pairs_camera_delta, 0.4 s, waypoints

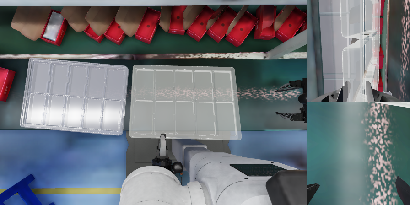R 467 -1 746, -48 6 88, 2 -100 8, 82. L 35 120 754, 3 -100 7, 0 7 100, 21. Camera 870, 0 -8 -100

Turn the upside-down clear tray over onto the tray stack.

R: position x=+0 y=+0 z=+0 rotation rx=-0.1 ry=+0.0 rz=+0.0 | L: position x=-66 y=-10 z=-73 rotation rx=+1.5 ry=+14.2 rz=-5.0 grip=-21
